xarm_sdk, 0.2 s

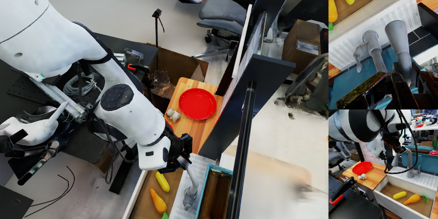R 617 -177 302, 48 6 -87, 38 88 28, 21. Camera 625 -376 914, -20 50 -84, 93 37 0
arm.set_servo_cartesian([616.9, -177.3, 302.5, 162.4, 23.8, 149.4])
arm.set_gripper_position(206)

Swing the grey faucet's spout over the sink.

arm.set_servo_cartesian([610.8, -190.8, 301.4, 162.0, 23.9, 163.2])
arm.set_gripper_position(1)
